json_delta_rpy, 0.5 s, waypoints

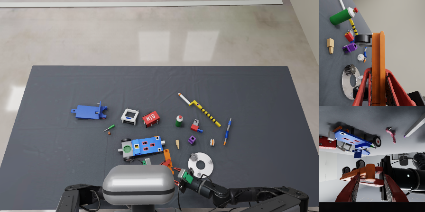R 226 -119 167, 48 78 -39, -85 53 1, 46. L 284 -95 167, 70 -71 -11, -19 -33 92, 16. Camera 65 -30 1208, 45 -3 -89, -3 -100 2

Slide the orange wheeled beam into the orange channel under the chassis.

{"right": {"position": {"x": 3.5, "y": 2.6, "z": -2.9}, "rotation": {"roll": -0.3, "pitch": -0.2, "yaw": 0.0}, "grip": 0.41}, "left": {"position": {"x": 0.1, "y": 0.1, "z": -0.2}, "rotation": {"roll": 0.1, "pitch": -0.1, "yaw": 0.0}, "grip": 0.00}}
